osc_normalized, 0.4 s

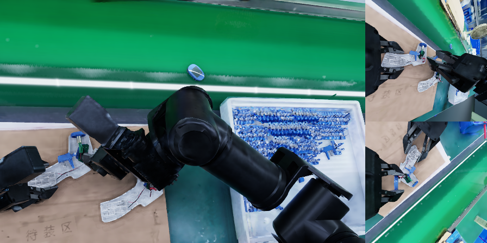R 371 82 66, 33 23 -92, 76 -64 11, 43. L 323 184 23, 24 -68 -69, -94 -34 0, 42. Camera 163 196 856, 30 -33 -89, -10 -94 32

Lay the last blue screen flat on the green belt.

[0.319, -0.294, -0.044, -0.494, 0.067, 0.630, 1.00, 0.000, 0.000, 0.000, 0.000, 0.000, 0.000, 1.00]
